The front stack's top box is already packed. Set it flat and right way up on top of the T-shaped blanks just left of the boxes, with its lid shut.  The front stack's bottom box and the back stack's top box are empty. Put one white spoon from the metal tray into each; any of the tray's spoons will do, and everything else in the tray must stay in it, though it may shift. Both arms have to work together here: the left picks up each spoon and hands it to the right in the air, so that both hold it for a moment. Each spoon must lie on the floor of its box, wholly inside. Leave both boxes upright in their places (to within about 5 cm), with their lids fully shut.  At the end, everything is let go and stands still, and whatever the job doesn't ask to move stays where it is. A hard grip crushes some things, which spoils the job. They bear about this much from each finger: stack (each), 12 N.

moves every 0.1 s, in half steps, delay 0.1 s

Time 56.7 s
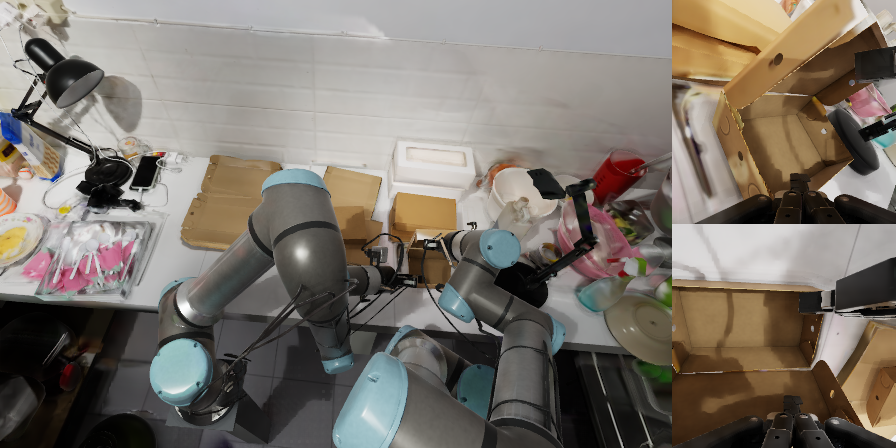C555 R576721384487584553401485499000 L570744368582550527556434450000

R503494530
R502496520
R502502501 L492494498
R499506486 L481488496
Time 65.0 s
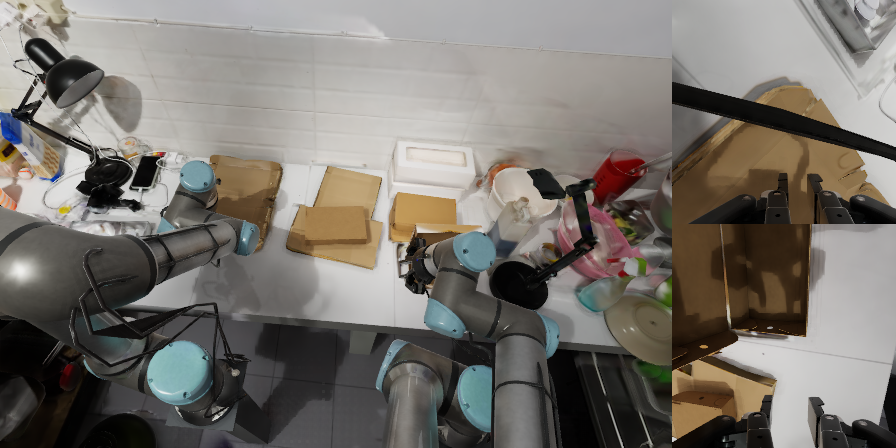C555 R552721364477591535492534406034 L407735416475592531433461563020

L263494413507372504500
L278492403508378507500
L296492397508386510500
L314490394508394510500
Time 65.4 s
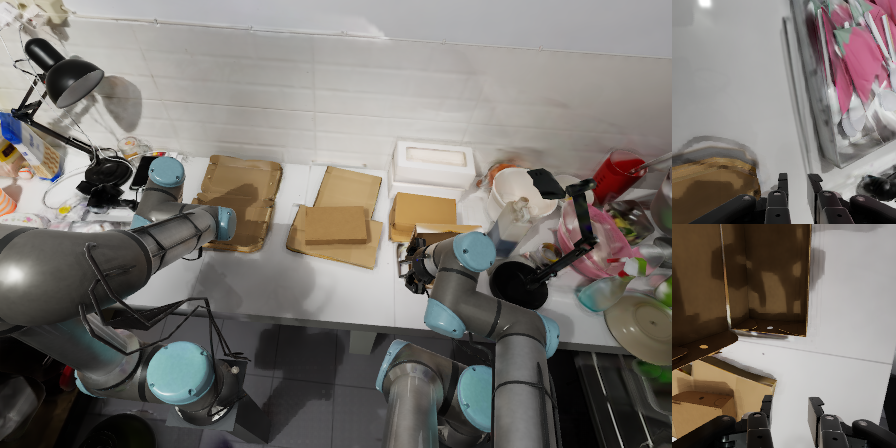C555 R552721364477591535492534406034 L375734405460591514410458513020

L332490395509402512500
L351490398509412512500
L371490404507420511500
L391490414507432511500
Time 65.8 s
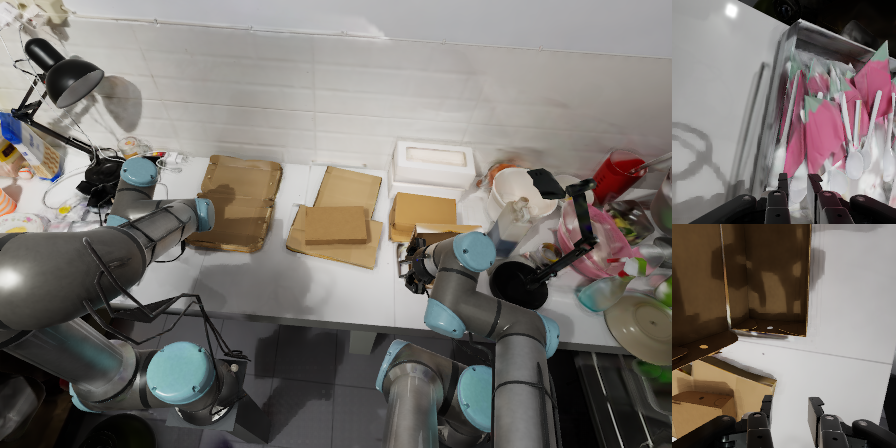C555 R552721364477591535492534406034 L355733393453588499414454476020

L411492426506444510500
L431494440505456508500
L452496455503468507500
L471498471502480504500
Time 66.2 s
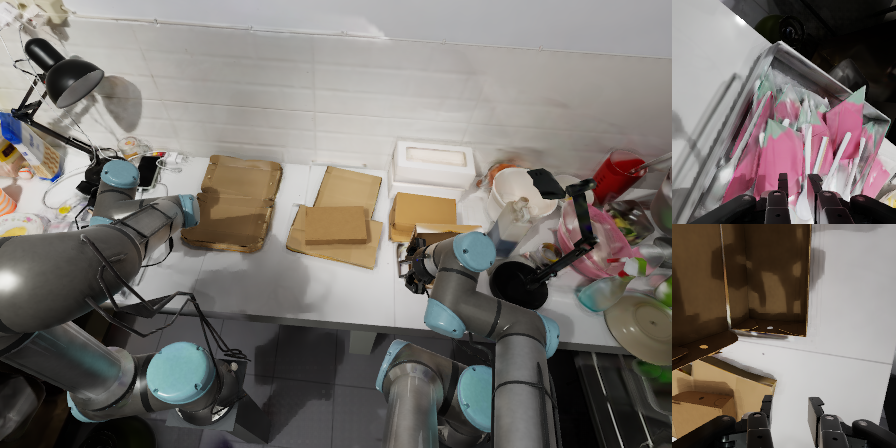C555 R552721364477591535492534406034 L345732384451587491424452457020

L482498483501488503500
L491500492502494501500
L495500497
hold
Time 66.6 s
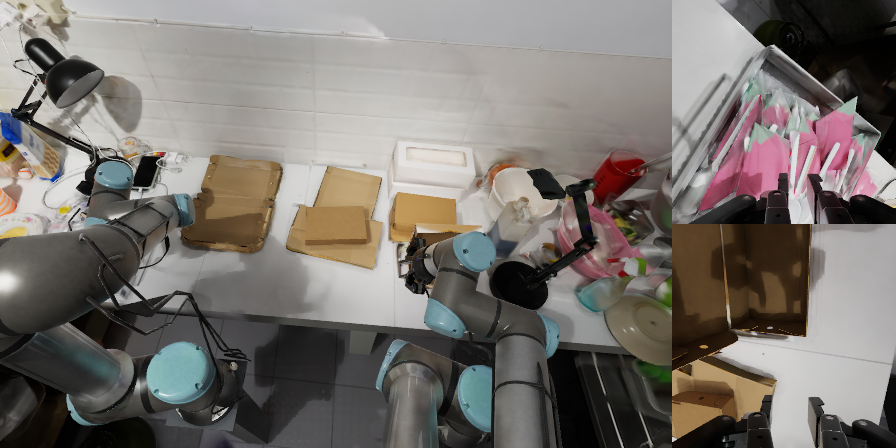C555 R552721364477591535492534406034 L343731382451586489426452453020

hold
hold
hold
hold
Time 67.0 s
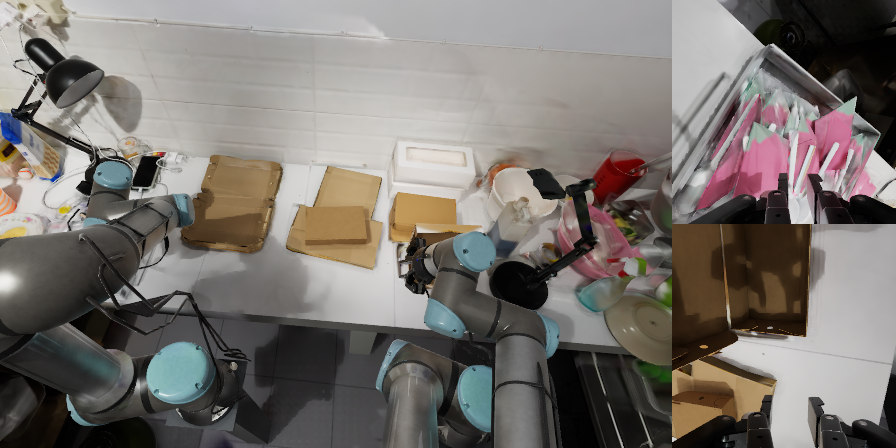C555 R552721364477591535492534406034 L343731382451586489426452452020

L499506495500500496500
L497520486504500486500
L490534478511500469500
L484544472520504454500
L478546471533508445500
L474536473543512444500
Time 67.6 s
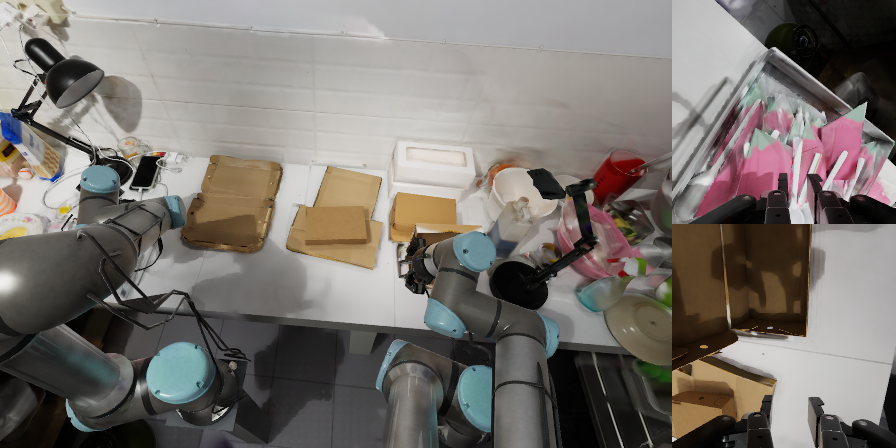C555 R552721364477591535492534406034 L342735380460591493422462450020

L470520480550516448500
L470506484551518458500
L473496491542516472500
L481492493531512483500
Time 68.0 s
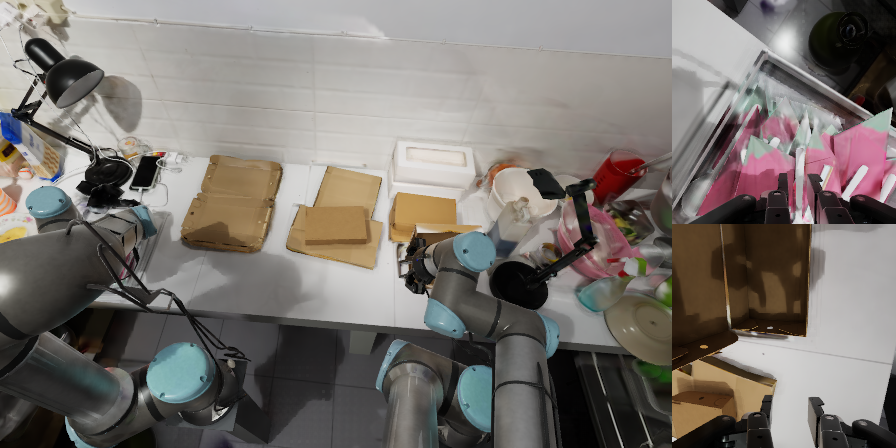C555 R552721364477591535492534406034 L338738377482598512414490450020

L489494496520508491500
L494496499510504494500
hold
hold
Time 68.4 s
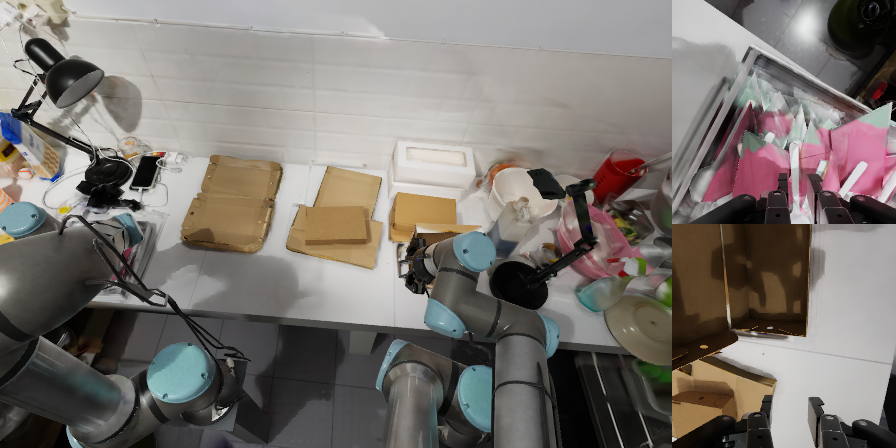C555 R552721364477591535492534406034 L336737377488597522412500453020

hold
hold
hold
hold
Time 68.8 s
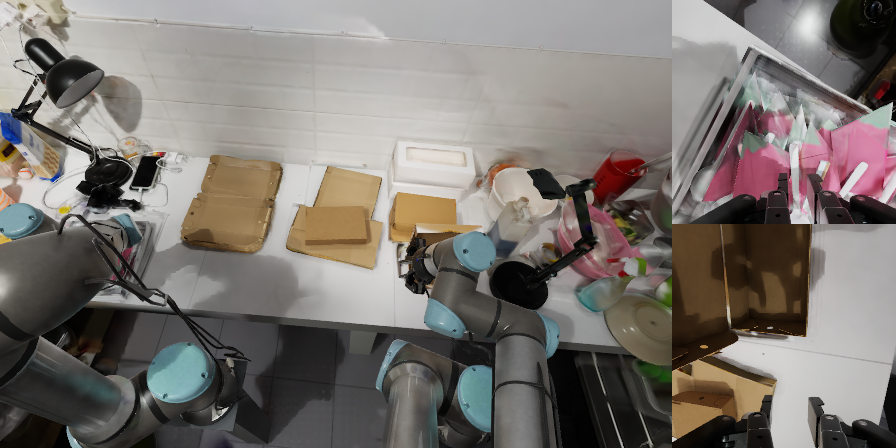C555 R552721364477591535492534406034 L336737377489597523412501453020

hold
L501510498499498502500
L502520497499494502500
L504528498499492502500
L505536496500490500500
L504536498500490500500
L504536498500490500500
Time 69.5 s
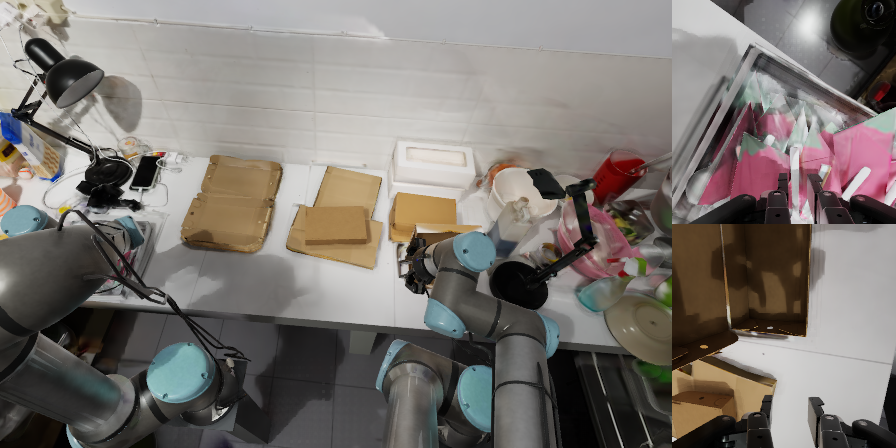C555 R552721364477591535492534406034 L336740377487597523413500451020

L504532498500494500500
L503528499
L503524499
L501522498
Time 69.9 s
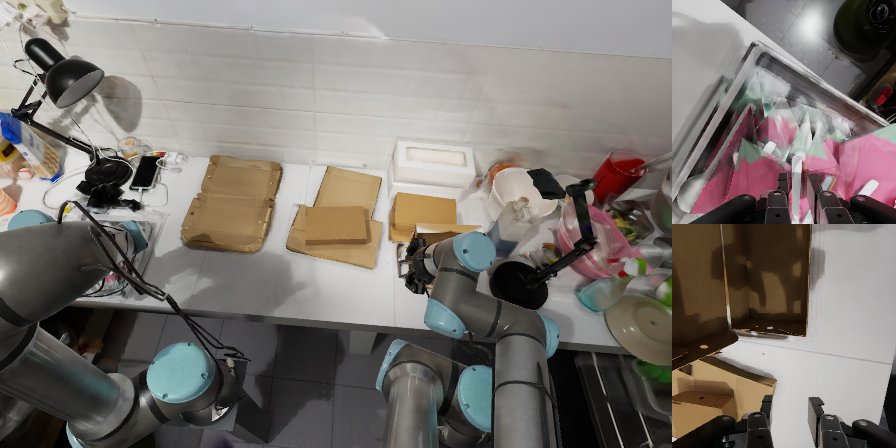C555 R552721364477591535492534406034 L337744377487597523414500448020

L501518498
L501514498
L501510498
L501506498
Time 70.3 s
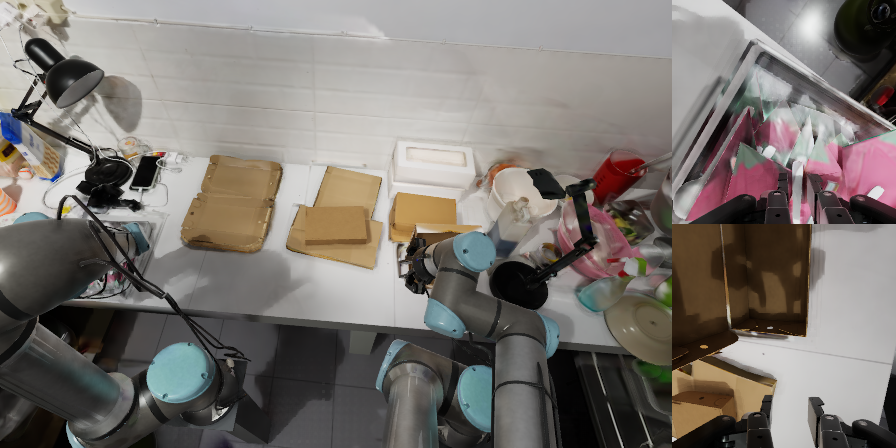C555 R552721364477591535492534406034 L337746377487597523414500448020

L501504498500498500481
L501502498500498500481
L501502498500498500481
hold
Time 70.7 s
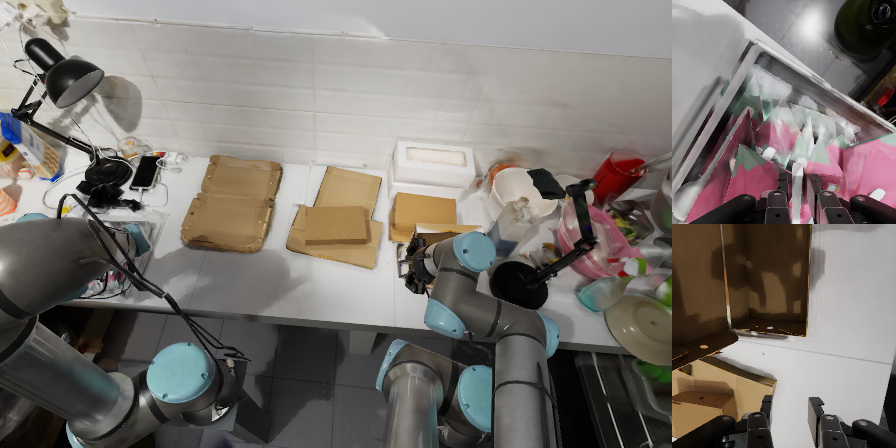C555 R552721364477591535492534406034 L337746377487597522415500448010

L501500498500500500491
L500500500498500499495
L500500500500502500495
L500500500500502500495
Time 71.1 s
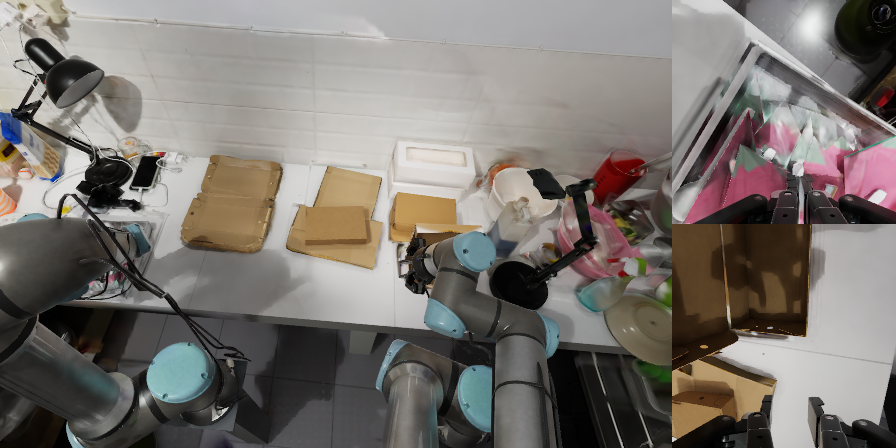C555 R552721364477591535492534406034 L337747376487597522415500447006

hold
hold
hold
hold
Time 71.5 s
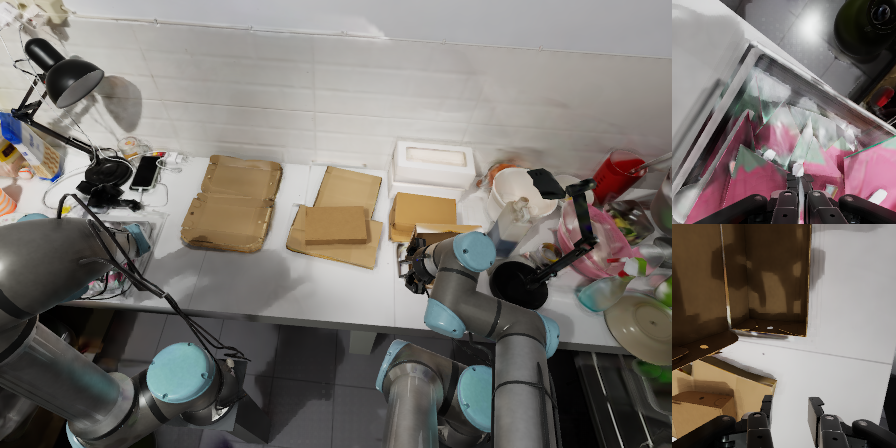C555 R552721364477591535492534406034 L337747376487597522415500448006

L499492502
L500484500
L500476500
L500470500
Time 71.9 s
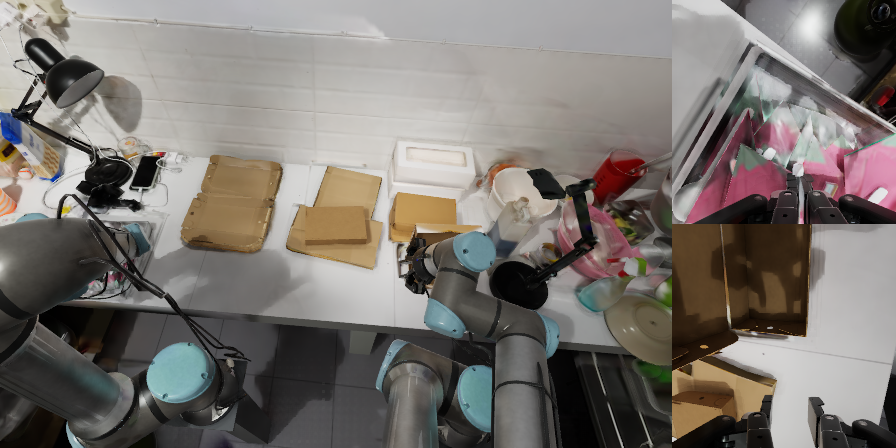C555 R552721364477591535492534406034 L337746377487597523414500448006

L500464500
L500462500
L501458498
L501458498
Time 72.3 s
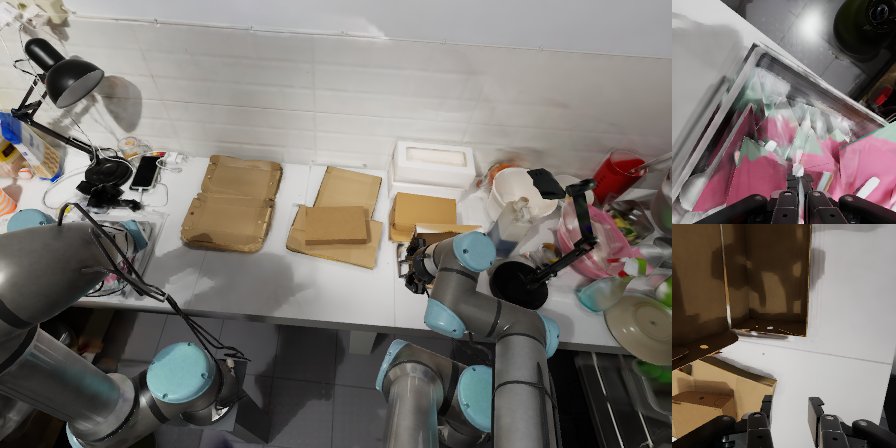C555 R552721364477591535492534406034 L337741377487597523414500448006

L501456498
L501456498
L500454500
L500454500
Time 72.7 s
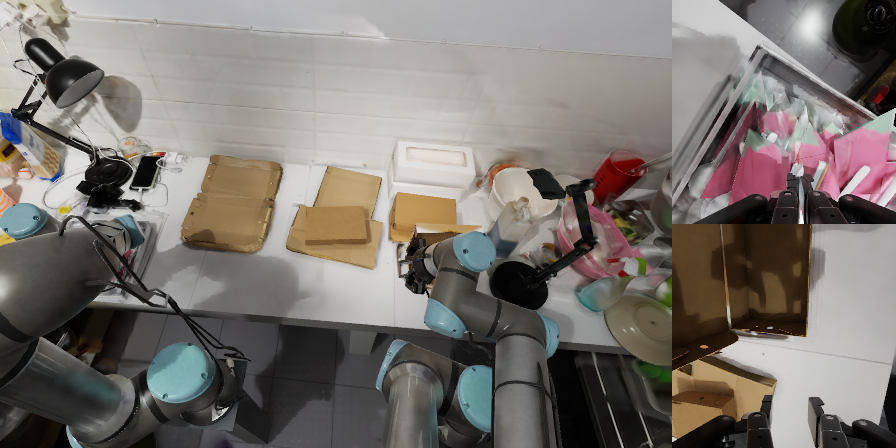C555 R552721364477591535492534406034 L337736377487597523414500448006

L500456500
L500456500
L501468498
L501478498
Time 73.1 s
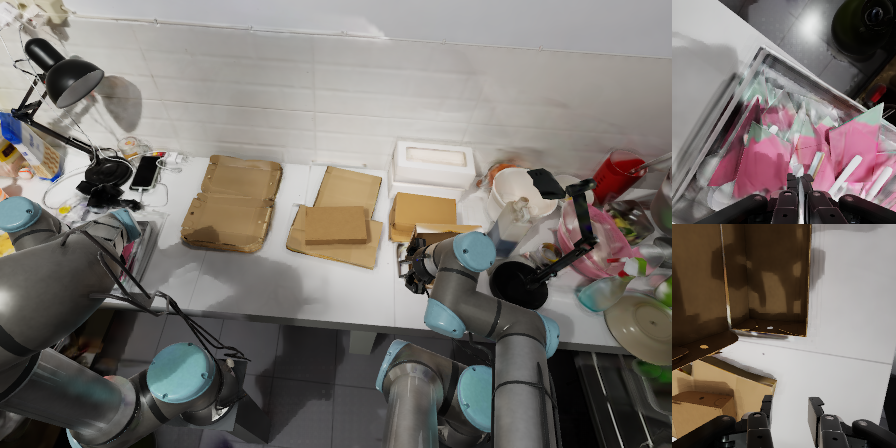C555 R552721364477591535492534406034 L337732377487597523414500448006

L501486498
L501492498
L500496500
hold
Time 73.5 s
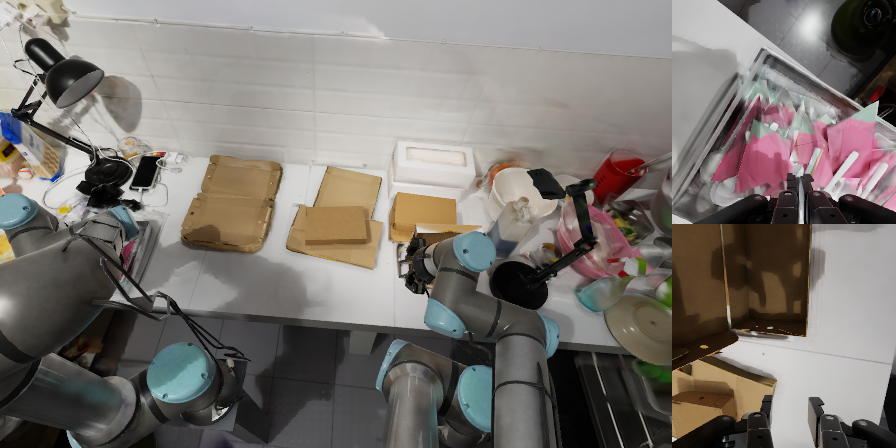C555 R552721364477591535492534406034 L337730377487597523414500448006

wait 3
L504502505
L515502518499506502495
L533502538499514502495
L558500563500524504495
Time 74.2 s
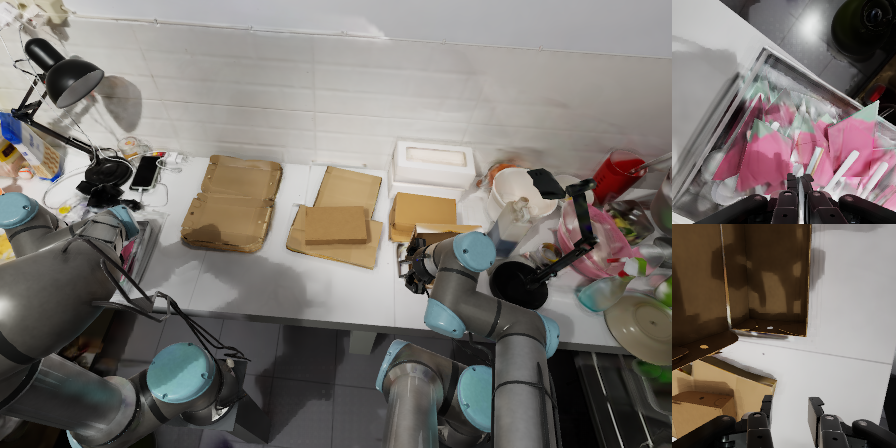C555 R552721364477591535492534406034 L338729378487597523414500449006

L587500589499534506495
L616500611500546507495
L649502628499556509495
L682500641501566510495
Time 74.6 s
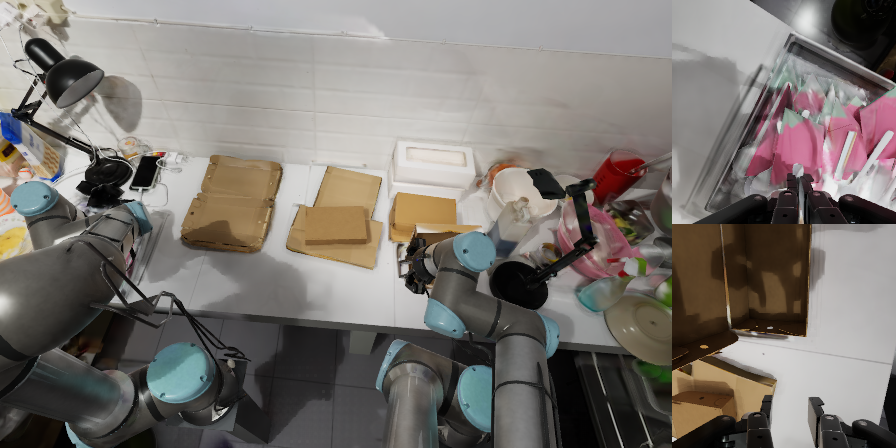C555 R552721364477591535492534406034 L346729387488596524408498460006

L714500648502574513495
L675500613501558510495
L697500610503564511495
L726500604503570511495
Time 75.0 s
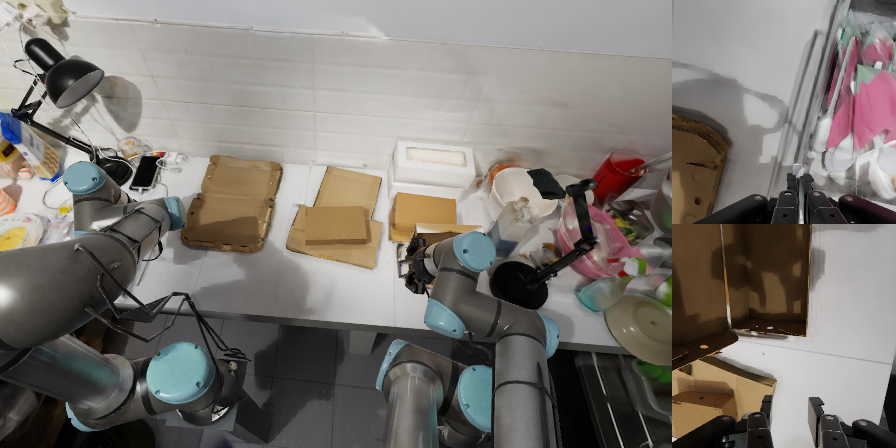C555 R552721364477591535492534406034 L368729404490596527401494486006

L685500580502556508495
L723500579504566509495
L755500568506574510495
L710500550505560508495
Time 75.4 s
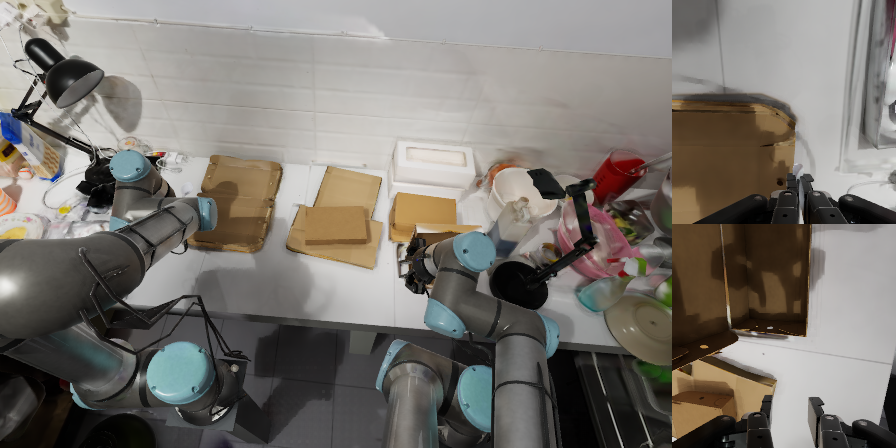C555 R552721364477591535492534406034 L393729415494595531401490511006

L748500540506570510495
L779498524508576510495
L727498514507562509495
L761498495508572510495
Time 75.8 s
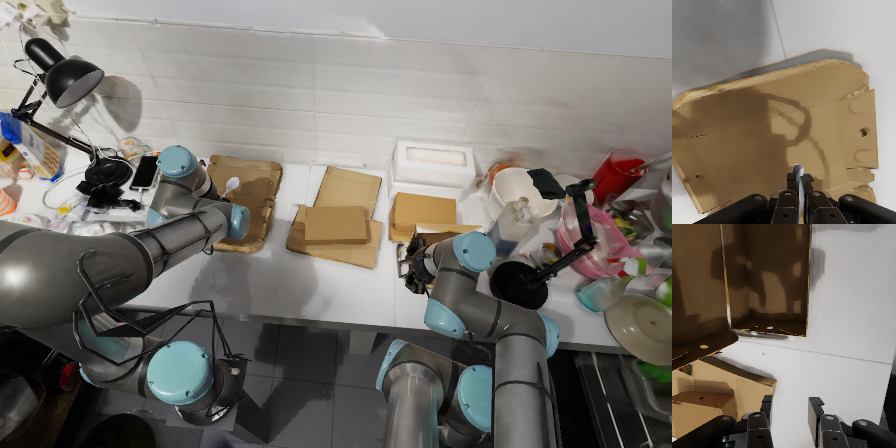C555 R552721364477591535492534406034 L426729421501594534411485542006

L784498473508578510495
L729498471508564507495
L754498449509570508495
L768496424510576506495
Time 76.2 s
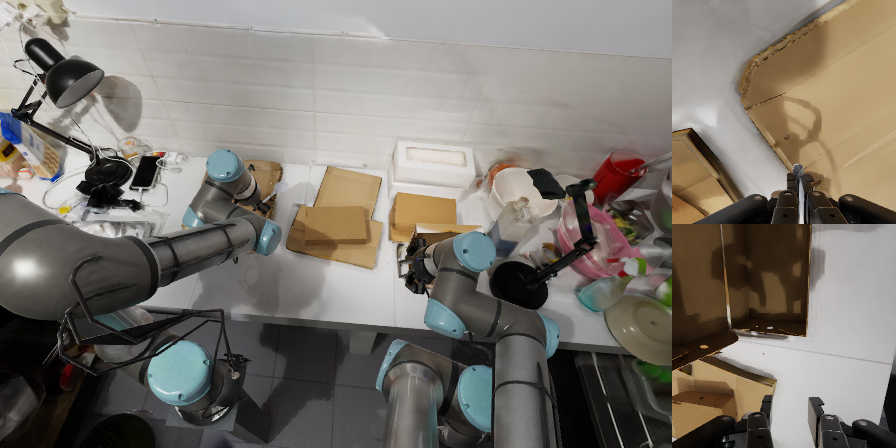C555 R552721364477591535492534406034 L453728420507593536424481563006

L715498432509560505495
L732498407510568506495
L738498385510572506495
L688498402509558505495
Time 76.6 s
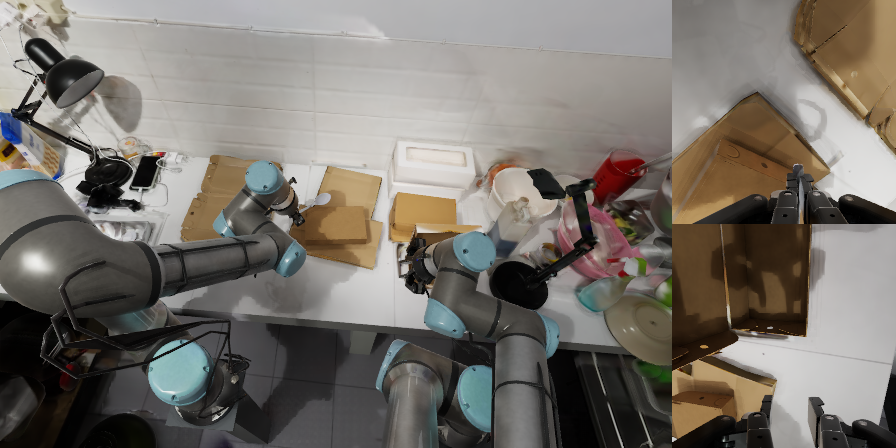C555 R552721364477591535492534406034 L482728412515592537445477580006

L696496382510562503495
L695496364510564503495
L700496344511568502495
L693496331511568502495
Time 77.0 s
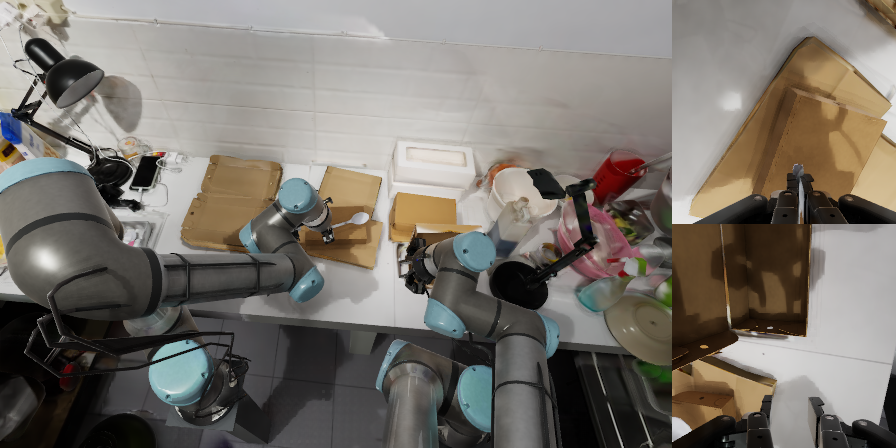C555 R552721364477591535492534406034 L509727396524591535471472592006

L677496328511564502495
L650496338511558502495
L624498355509550501495
L594498381507540500495
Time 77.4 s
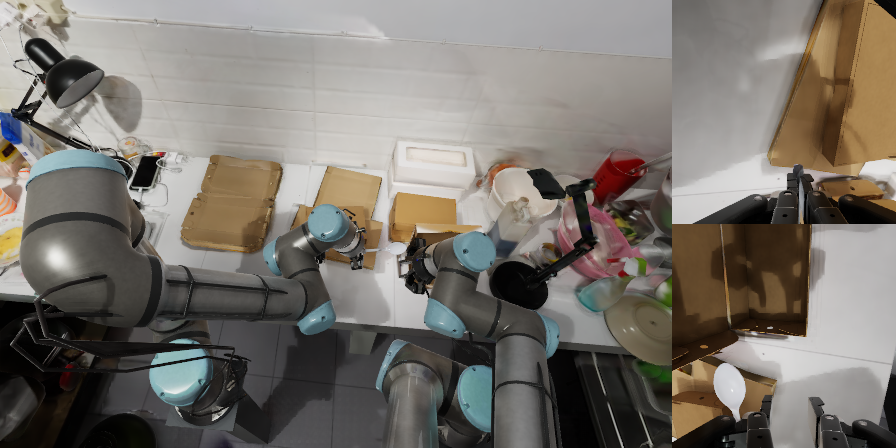C555 R552721364477591535492534406034 L530726376532589531496468595006

L567500412504530500495
L541500443504520500495
L522500467502512501495
L510502483502506501495
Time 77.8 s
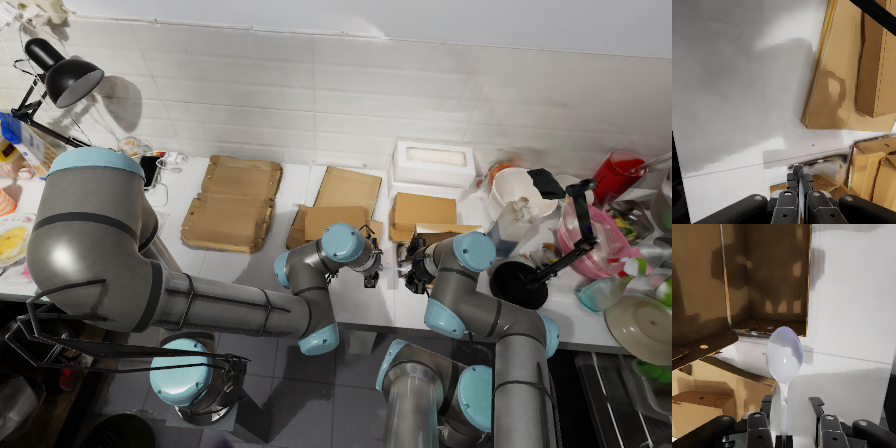C555 R552721364477591535492534406034 L538726366536589529507466594006

L502502492
L500502496
hold
hold
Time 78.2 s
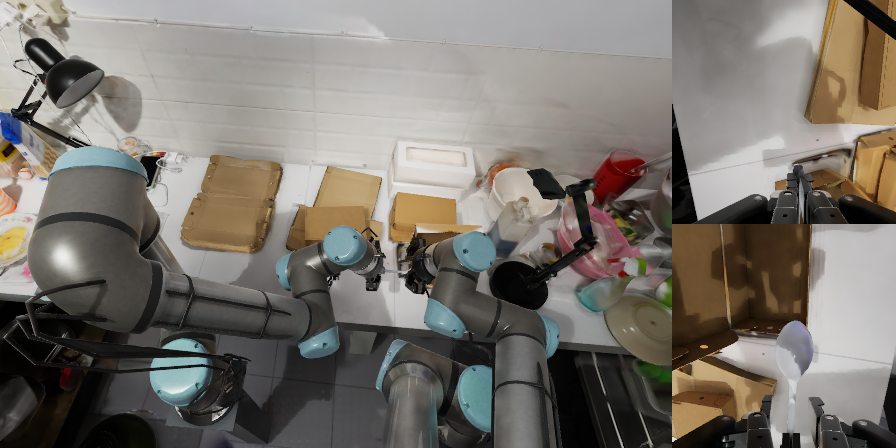C555 R552721364477591535492534406034 L539726365536589529508466594006

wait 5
R497504501
R497510501
R496514502
R496516502
R495516504
R495516504
